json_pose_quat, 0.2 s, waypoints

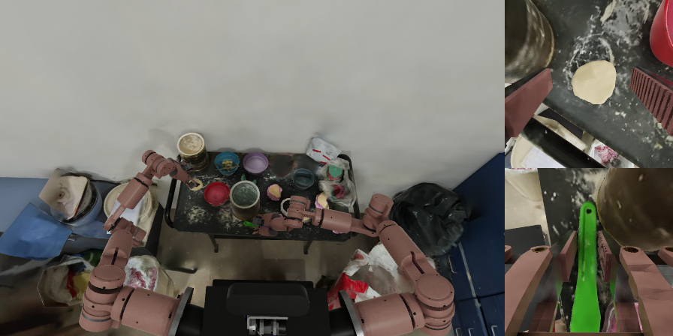R 366 43 32, 28 43 -86, 95 -23 19, 22. L 573 320 65, 24 -29 -93, -85 -53 -5, 74. Camera -81 15 1317, 49 3 -87, 2 -100 -2
{"right": {"position": [0.366, 0.043, 0.032], "rotation": [0.080, -0.744, -0.614, -0.253], "gripper": 0.022}, "left": {"position": [0.573, 0.320, 0.065], "rotation": [0.071, 0.855, -0.481, 0.178], "gripper": 0.074}}

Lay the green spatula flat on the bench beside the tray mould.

{"right": {"position": [0.367, 0.044, 0.023], "rotation": [0.079, -0.743, -0.615, -0.252], "gripper": 0.035}, "left": {"position": [0.572, 0.321, 0.063], "rotation": [0.070, 0.857, -0.478, 0.177], "gripper": 0.075}}
